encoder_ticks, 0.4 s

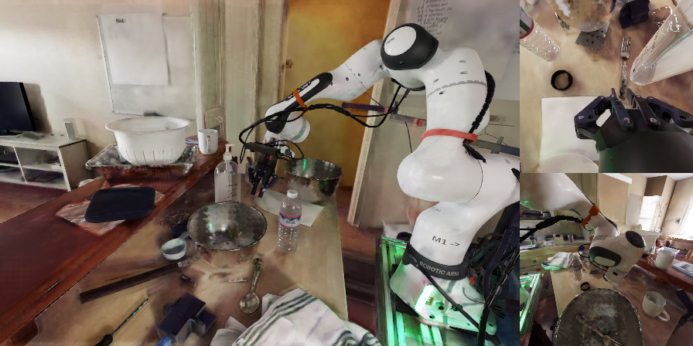R joints -70 31 47 -117 7 133 69, 548 -161 68, 10 47 -88, 98 -20 0, 32. Camera 214 636 505, 35 -86 -38, -92 -39 4
1251,2404,2577,712,2130,3556,2838,32

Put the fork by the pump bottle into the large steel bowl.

1276,2430,2555,721,2115,3587,2861,32
